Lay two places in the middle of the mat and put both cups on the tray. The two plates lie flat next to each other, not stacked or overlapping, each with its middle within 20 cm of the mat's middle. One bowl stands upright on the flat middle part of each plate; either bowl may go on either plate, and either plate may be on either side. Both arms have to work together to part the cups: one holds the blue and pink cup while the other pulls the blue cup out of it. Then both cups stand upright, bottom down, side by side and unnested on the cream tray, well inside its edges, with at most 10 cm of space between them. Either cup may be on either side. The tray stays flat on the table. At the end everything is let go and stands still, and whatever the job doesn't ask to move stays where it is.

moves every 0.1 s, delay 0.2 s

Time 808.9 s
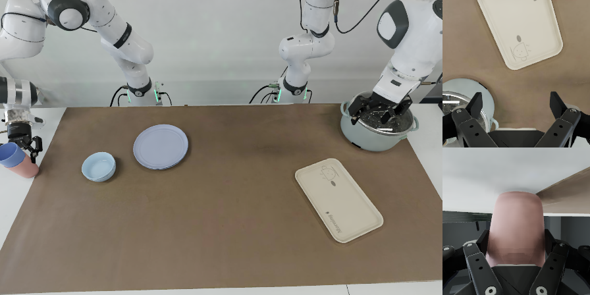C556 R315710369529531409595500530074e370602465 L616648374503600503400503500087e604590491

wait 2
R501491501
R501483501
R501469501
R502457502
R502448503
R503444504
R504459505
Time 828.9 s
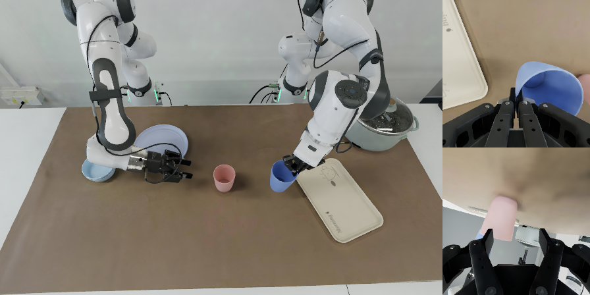C556 R476705366589544505480530593066e406602457 L568679347492600500401492489004e599601464

R458500526482479510500 L543506491
R458500526483480510500 L542506490
R457500526483480510500 L542507489
R457501526483480510500 L542508488
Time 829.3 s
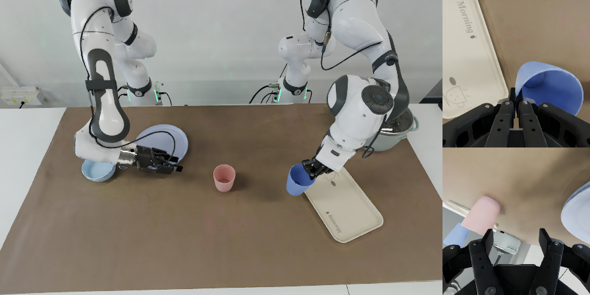C556 R465705372583555512460544580066e404598462 L582681345492600500401492489004e603601464

R456501526482480510500 L541509486
R456501525482480510500 L541511485
R455501525482480511500 L541512483
R455501523482481511500 L541513481
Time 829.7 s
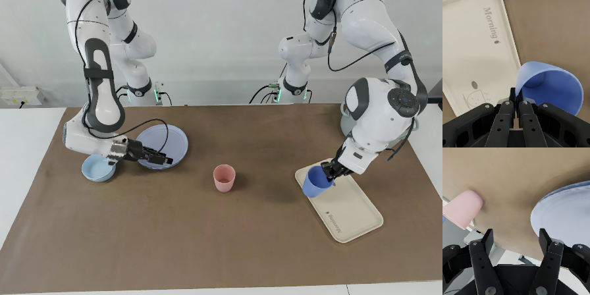C556 R453705378575564515442554561066e402595468 L596682344492600500401492488004e606602464

R455501522481481512500 L541512479
R455501522481481512500 L541511477
R454501522481482512500 L541511475
R454501522481482512500 L541512475
